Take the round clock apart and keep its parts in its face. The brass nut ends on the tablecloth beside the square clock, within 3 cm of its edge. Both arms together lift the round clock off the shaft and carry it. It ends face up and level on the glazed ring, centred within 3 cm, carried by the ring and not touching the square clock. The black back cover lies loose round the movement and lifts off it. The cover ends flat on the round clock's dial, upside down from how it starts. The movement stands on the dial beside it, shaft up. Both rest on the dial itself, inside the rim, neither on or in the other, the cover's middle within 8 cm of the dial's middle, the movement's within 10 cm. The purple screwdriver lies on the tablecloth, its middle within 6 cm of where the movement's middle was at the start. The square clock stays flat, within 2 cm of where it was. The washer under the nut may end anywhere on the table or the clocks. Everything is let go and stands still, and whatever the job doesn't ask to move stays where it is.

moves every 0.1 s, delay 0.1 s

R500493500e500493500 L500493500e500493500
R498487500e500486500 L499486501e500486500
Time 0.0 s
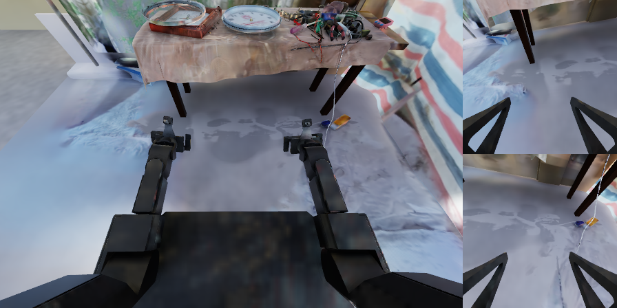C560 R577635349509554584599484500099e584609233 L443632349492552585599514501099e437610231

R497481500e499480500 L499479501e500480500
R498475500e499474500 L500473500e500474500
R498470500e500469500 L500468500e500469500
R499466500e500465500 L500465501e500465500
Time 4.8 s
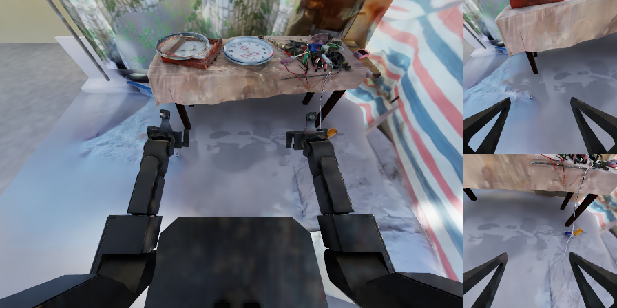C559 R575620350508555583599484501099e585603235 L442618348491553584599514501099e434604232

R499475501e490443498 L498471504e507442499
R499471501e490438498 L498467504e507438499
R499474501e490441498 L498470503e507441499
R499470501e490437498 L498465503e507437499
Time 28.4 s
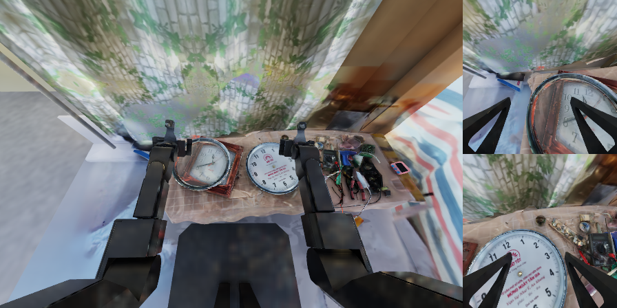C560 R572640346516574566598494483082e572610237 L445636345492567574599511502099e438609232

R486511497488512509490 L507512481490496495500
R485513496488512509493 L508514480490496495500
R487513495487512508489 L508514481490497495500
R487513495487512509493e491496518 L507514480490497494500
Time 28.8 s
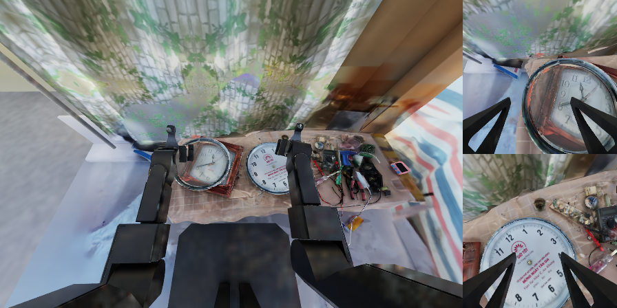C560 R567646341517586547594500466068e564610242 L447641337492578562600506505099e441610230

R486512496488512509489e495496519 L506513480490496495500
R484513496487509507493 L506513480489496495500
R486513495487510507490 L508513481490496495500
R483513496487511508494 L507513481490496495500
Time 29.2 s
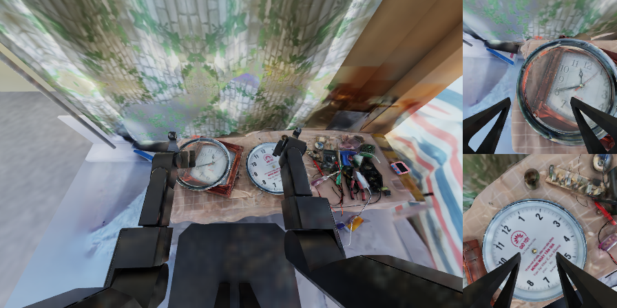C560 R563652337513595528587502450054e561609247 L448647330494586550600502510099e443610228

R487508499492507506500e498495515 L506510487493498497500
R492507500493506505493e505495514 L504504495
R494507497492505504493 L502502498
R496506499492506504500 L502502498
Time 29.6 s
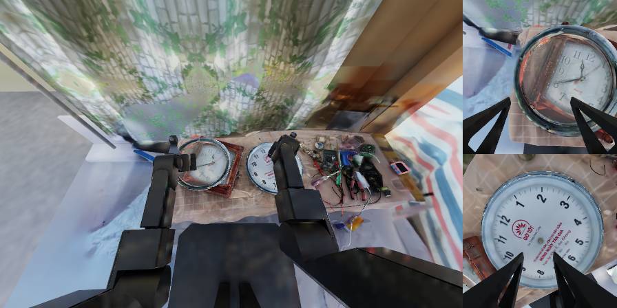C560 R558656335507599514581503441043e558608252 L449648327494589545599501511099e444611227

R497502502496504502500 L502502498
R498502502497504502493e507496511 L502502498
R495503500496504503493e508495512 L502502498
R495503502495502502500 L502501499
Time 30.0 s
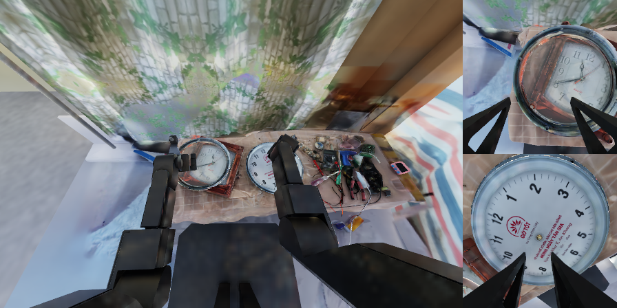C560 R556658333503600508576503436038e559608254 L450649327495589545599500511099e444611227

R501501503495504501500 Le495498500
R499501502495504502500 Le494498500
R498502502496503502500
R500500502498502501500e507496508 L497500500
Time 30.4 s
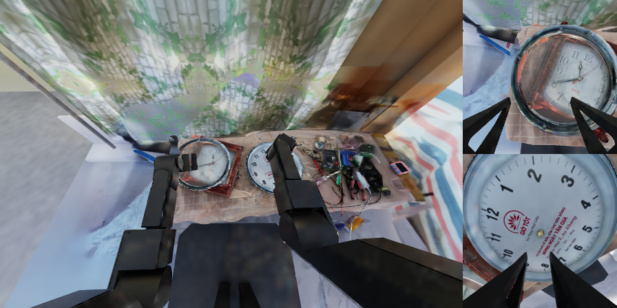C560 R555660332501600501574500433036e559607257 L450649327496589545599499513099e445611227

R501498504e508497506 L496500499
R503497505 L498500499
R504497505
R503497505
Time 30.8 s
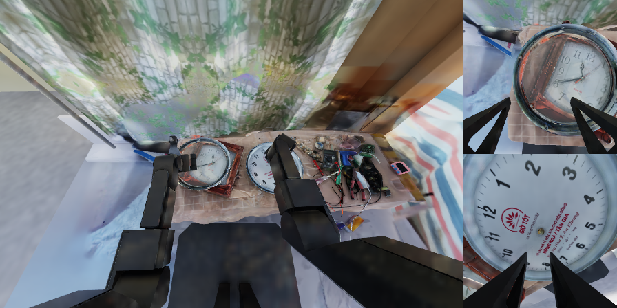C560 R554661332499600500573500432036e560606258 L450649326495589545599500512099e444611227

R503497504
R503497503
hold
hold
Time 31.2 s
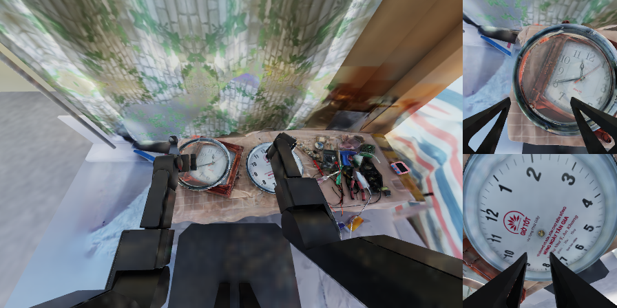C560 R554660333500600500573500431036e561606259 L450649326495589545599500512099e443611227

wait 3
R504508502
R507514504
R508516502
R507510499
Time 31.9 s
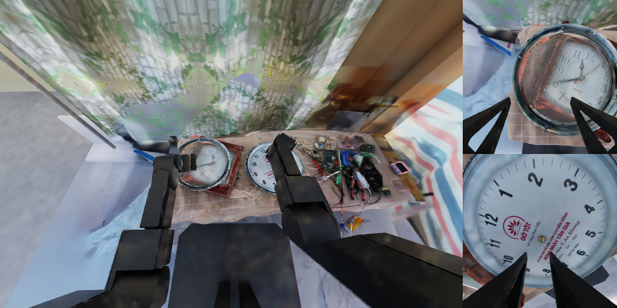C560 R556663334501600501574500432036e561605260 L450649326495589545599500512099e443611227

R505508499499502502500e510497503
R503508501e510497504
R508508501
R504507501
